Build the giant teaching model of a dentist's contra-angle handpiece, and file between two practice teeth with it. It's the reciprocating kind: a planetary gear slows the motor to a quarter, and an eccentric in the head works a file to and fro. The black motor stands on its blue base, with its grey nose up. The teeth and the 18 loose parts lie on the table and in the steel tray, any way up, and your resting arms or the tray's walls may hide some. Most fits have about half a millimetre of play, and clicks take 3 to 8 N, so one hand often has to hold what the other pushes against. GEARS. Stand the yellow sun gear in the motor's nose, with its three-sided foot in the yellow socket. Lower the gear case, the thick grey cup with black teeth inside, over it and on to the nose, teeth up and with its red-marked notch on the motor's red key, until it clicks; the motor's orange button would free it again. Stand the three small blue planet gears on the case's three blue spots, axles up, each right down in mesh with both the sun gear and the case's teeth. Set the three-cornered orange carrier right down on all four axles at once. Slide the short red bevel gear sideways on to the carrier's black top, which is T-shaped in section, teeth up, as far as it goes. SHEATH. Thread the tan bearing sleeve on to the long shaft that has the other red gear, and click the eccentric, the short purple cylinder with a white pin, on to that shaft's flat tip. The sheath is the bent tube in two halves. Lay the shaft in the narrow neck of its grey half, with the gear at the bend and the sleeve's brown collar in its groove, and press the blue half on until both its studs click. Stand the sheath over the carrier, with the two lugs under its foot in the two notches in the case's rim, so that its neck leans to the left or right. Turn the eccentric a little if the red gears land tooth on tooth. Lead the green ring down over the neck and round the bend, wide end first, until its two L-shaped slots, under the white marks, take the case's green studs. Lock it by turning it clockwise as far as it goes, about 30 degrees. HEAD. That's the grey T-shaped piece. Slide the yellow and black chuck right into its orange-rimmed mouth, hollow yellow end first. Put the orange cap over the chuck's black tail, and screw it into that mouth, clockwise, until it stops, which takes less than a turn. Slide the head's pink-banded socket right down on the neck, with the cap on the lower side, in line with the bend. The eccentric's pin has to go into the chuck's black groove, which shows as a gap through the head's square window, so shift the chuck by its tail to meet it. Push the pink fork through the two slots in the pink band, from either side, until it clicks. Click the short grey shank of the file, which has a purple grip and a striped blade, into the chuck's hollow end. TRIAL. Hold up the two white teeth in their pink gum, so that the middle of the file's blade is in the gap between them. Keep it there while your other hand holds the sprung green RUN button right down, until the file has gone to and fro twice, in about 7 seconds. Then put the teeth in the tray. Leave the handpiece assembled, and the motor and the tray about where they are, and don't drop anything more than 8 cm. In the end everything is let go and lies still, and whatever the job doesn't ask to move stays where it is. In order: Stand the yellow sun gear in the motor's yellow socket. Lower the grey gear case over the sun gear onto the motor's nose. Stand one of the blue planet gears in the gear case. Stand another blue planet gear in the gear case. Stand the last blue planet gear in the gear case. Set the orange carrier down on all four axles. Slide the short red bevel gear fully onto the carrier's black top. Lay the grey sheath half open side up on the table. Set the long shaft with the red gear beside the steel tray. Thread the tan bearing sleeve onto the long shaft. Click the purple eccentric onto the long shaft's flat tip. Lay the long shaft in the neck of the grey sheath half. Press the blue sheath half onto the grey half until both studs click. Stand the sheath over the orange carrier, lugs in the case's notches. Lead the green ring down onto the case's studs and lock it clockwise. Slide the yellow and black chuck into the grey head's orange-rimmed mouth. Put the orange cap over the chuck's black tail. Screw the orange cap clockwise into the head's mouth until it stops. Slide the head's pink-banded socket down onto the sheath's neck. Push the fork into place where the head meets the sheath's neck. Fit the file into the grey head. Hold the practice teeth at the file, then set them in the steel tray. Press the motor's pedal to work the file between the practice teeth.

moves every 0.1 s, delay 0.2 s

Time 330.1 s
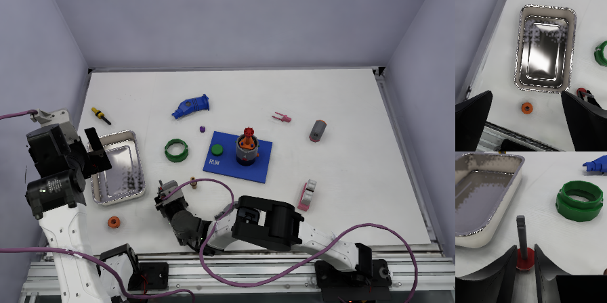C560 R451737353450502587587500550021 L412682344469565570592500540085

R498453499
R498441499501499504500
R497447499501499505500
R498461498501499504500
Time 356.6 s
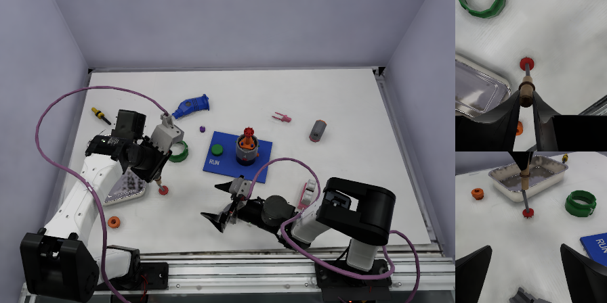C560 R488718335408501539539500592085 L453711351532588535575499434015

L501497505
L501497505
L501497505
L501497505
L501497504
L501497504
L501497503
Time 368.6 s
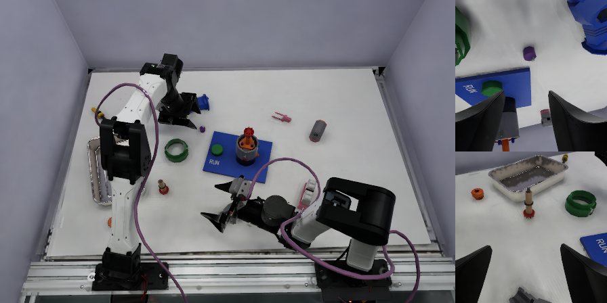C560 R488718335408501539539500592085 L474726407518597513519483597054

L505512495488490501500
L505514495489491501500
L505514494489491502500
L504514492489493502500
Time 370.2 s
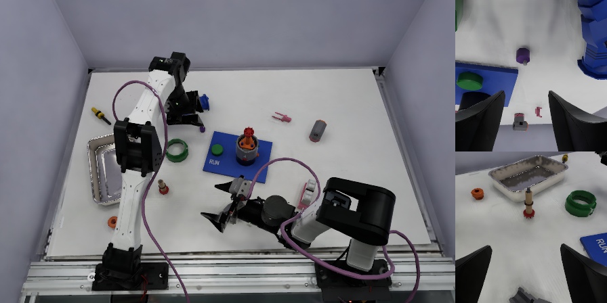C560 R488718335408501539539500592085 L477729410517599502496498600054

L498501498
L499497501
L499496502
L499496502
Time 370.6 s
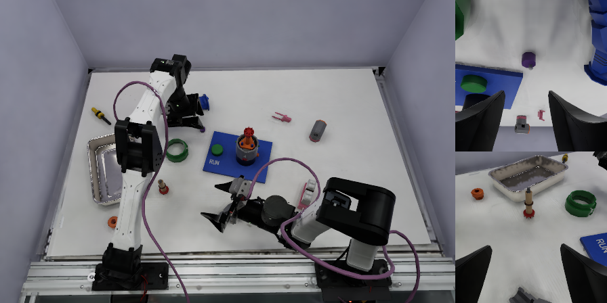C560 R488718335408501539539500592085 L477731408516599500496501600054

L499496502
L499496502
L499496502
L499496502
L499496501
L498507502501500500487
L497516503501499500487
L497517504502499500491
L498517506
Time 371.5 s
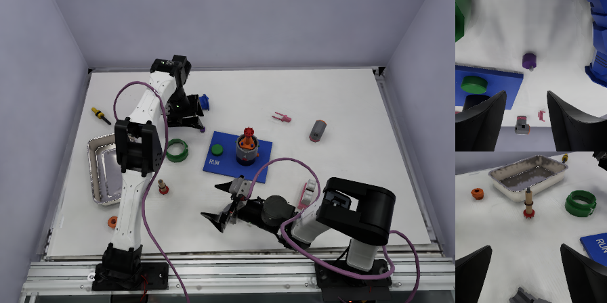C560 R488718335408501539539500592085 L477732408516599499496501600046

L499512508504500499500
L499508509504500499500
L499506509504500499500
L499506507503499499500
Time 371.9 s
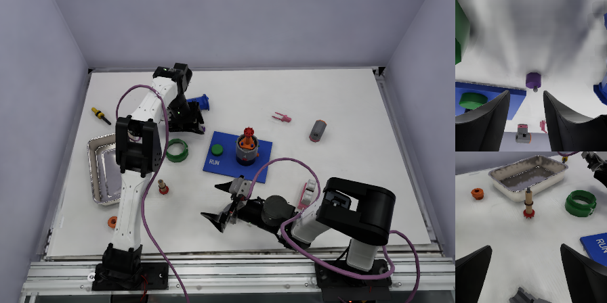C560 R488718335408501539539500592085 L477739407516599498496503600041

L499509504
L499506503
L499504504
L499504505
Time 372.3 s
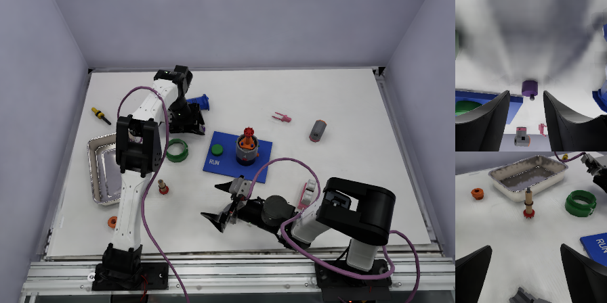C560 R488718335408501539539500592085 L477742408516599499496501600041

L499502504
L499501503
L498499503
L498499503
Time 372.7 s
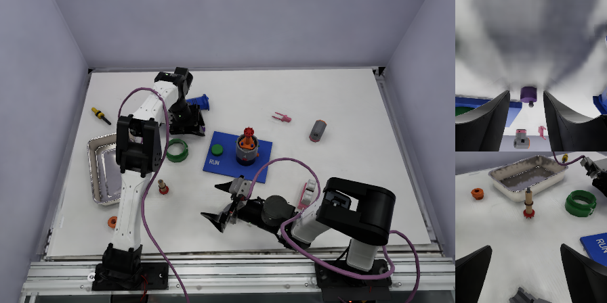C560 R488718335408501539539500592085 L478744408516599500496501600041

L498498502
L498498502
L498498502
L499498502
hold
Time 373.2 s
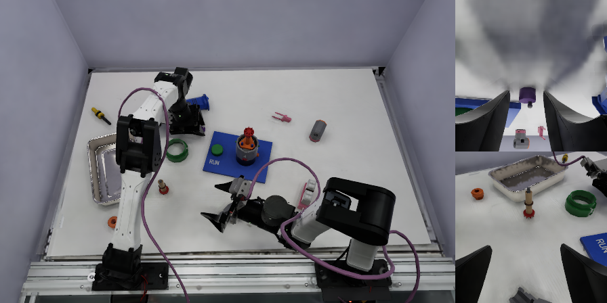C560 R488718335408501539539500592085 L477744408517599501496500600041

hold
hold
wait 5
L500499501501500500460
L500499501501500500460
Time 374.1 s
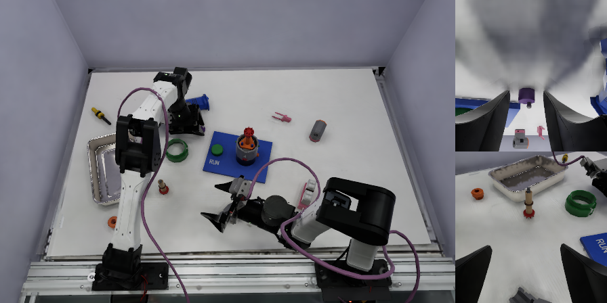C560 R488718335408501539539500592085 L477744409517599501495500600041

L500499501500500500473
L500499500500500500482
L500500500500500500482
L500500500500500500482
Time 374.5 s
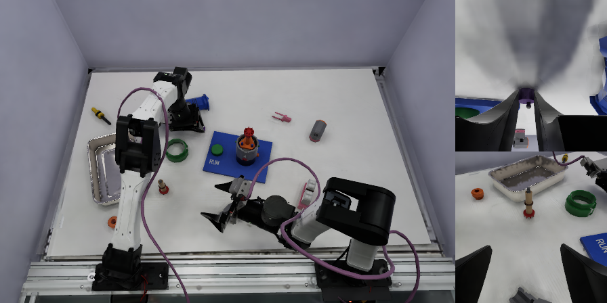C560 R488718335408501539539500592085 L477743409517599501495500600018

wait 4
R511492495 L501490499
R522484490 L502480498500501501490
R530478487 L495473487500502501490
R530471488 L488471474500504501490
R524479490 L484477466498504502490
R515496493499500497500 L483483461500510503490
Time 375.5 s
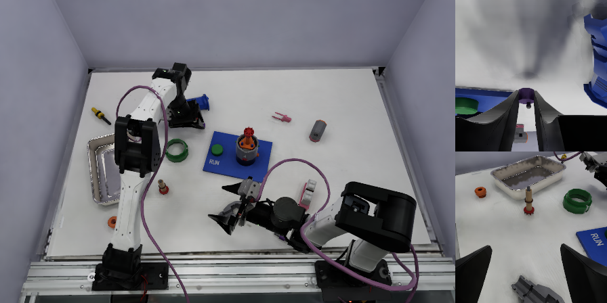C560 R494713332408500539539500592085 L477738409517598503496498600018

R508508497498500495500 L482491463501516504490
R503513499497500495500 L483501465500517504490
R503511499498500496500 L485501469501521505490
R502508499499500497500 L484501471502524505490
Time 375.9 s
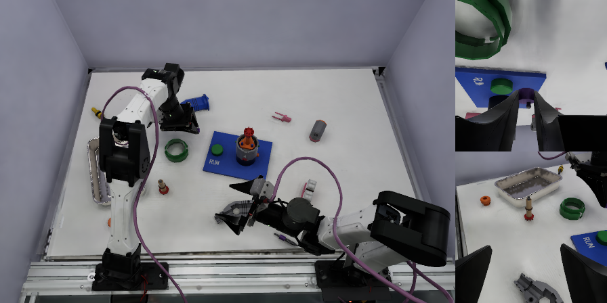C560 R498707331408498539539500592085 L473729397517599502504498600018

R502506499 L486503473502524506490
R501505500 L488503477501522506490
R501503500 L489504482501519505490
L490506483500518505490
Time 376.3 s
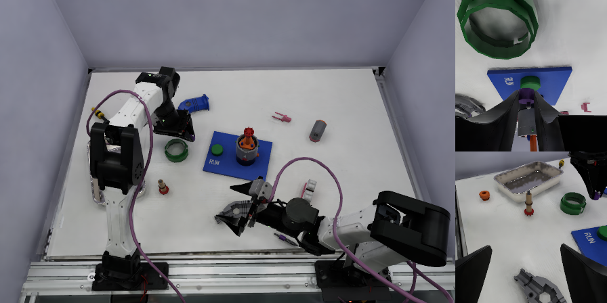C560 R499709331408501539539500592085 L471726389515599501524495597018

L488507477499521506490
L488505475499525507490
L487503473499529507490
L486502473499530507490
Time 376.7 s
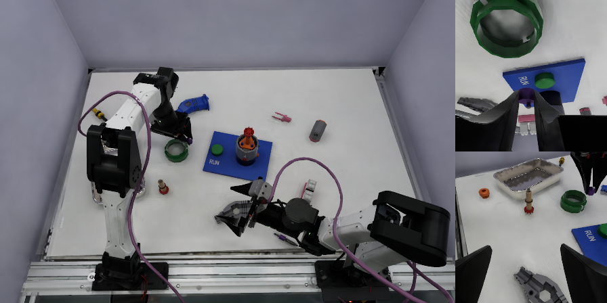C560 R499710330408502539539500592085 L469724385514599502540493591018

L486503471498532507490
L487504471497532508490
L488505471497533508490
L489505472496533508490
